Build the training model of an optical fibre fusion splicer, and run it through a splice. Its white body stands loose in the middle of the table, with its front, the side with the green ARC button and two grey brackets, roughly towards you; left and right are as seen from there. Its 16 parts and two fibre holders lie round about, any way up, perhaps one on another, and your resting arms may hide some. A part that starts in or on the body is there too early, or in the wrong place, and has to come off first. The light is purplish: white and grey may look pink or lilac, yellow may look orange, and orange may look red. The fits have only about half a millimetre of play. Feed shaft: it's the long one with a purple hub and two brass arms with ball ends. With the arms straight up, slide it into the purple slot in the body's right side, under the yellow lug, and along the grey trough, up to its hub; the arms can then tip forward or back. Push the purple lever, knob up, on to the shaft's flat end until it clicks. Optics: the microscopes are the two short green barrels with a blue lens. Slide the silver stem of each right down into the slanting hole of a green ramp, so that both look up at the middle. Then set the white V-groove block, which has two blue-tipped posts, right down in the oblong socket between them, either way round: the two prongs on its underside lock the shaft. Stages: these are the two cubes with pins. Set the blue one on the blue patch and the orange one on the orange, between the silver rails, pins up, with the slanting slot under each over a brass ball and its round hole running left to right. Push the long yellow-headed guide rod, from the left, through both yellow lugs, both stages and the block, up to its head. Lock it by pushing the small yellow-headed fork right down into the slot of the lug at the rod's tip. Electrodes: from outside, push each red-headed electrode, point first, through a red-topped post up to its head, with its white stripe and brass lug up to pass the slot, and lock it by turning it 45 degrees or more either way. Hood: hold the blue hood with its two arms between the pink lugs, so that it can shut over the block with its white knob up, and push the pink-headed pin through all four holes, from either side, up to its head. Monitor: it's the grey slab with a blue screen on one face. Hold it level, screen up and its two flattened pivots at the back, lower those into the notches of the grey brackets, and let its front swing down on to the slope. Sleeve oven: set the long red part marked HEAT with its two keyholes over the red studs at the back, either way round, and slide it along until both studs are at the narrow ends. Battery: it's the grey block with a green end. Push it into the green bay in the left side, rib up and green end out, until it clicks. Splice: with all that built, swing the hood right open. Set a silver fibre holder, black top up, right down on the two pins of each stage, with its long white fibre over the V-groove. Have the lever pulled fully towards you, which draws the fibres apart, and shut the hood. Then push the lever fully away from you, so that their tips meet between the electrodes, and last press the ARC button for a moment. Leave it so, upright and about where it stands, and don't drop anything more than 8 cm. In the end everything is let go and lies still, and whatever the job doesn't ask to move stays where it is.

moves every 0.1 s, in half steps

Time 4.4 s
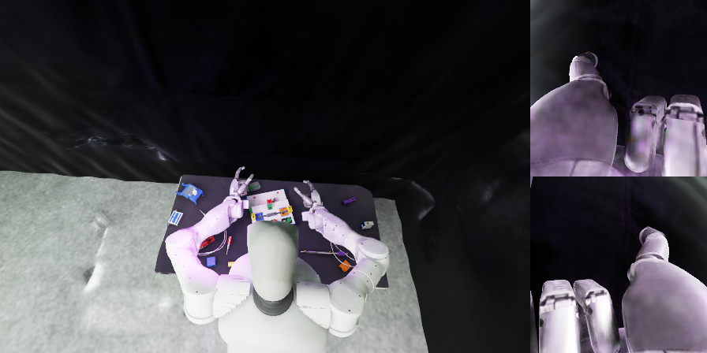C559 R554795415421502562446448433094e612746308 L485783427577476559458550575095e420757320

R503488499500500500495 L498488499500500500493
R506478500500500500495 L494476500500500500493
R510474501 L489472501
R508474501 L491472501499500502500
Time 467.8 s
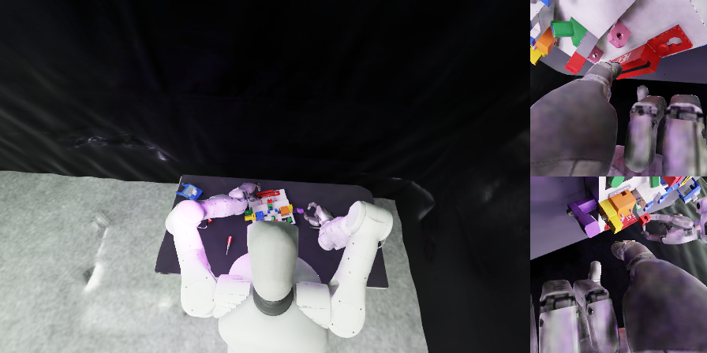C559 R562795379444571542442502419026e589689323 L498810412546588511483496599034e429722338

L473494491501510504500
L475494492501508504500
L476496490502508505500
L476498490502510505500
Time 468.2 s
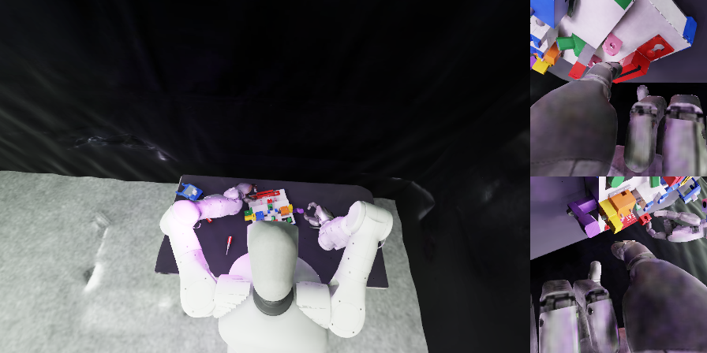C559 R562795379444571542442502419026e589689323 L494809410543590509489495599034e426720336

L473498491501510504500
L474498489501508504500
L474498489502508505500
L476496490501510504500
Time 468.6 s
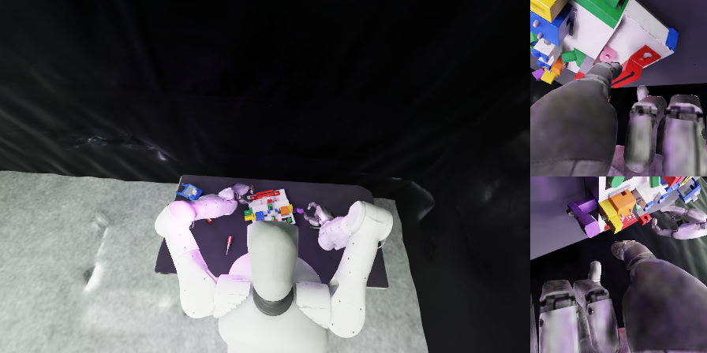C559 R562795379444571542442502419026e589689323 L487809407540591507498494600034e422717334

L477496492501510504500
L475498492502508505500
L474500489501508504500
L476500490501510504500
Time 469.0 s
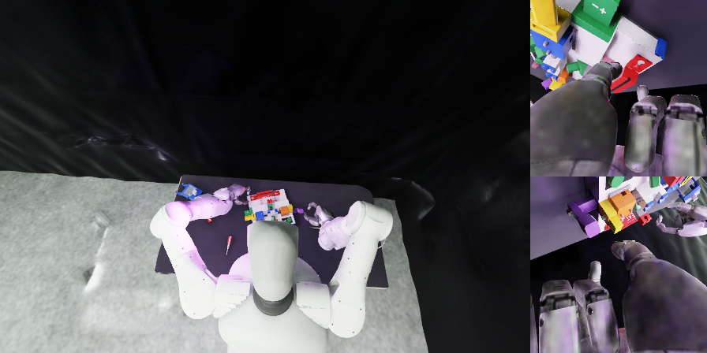C559 R562795379444571542442502419026e589689323 L482808405537593505505493600034e419715332

L476500490502510505500
L474500489501510504500
L474500489501508504500
L476500490501508504500
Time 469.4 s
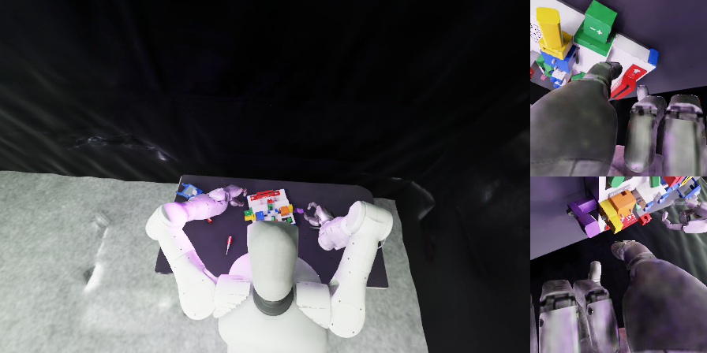C559 R562795379444571542442502419026e589689323 L477809402534594503512493599034e416714331

L478500490501508503500
L476500490502508505500
L474502489502510505500
L475502492501510504500
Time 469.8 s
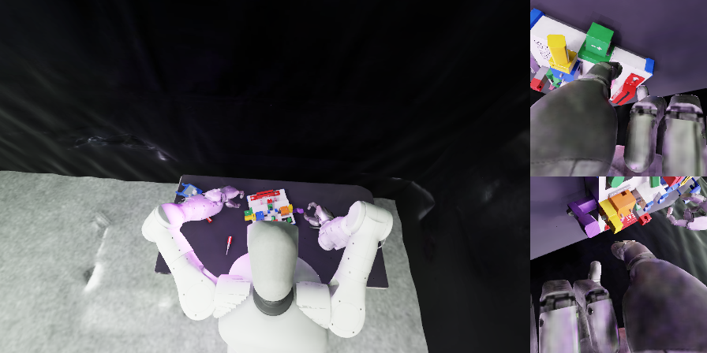C559 R562795379444571542442502419026e589689323 L472809400530595501520492598034e414712329

L475500492501510504500
L476500490502510505500
L476502490501508504500
L476502490501508504500
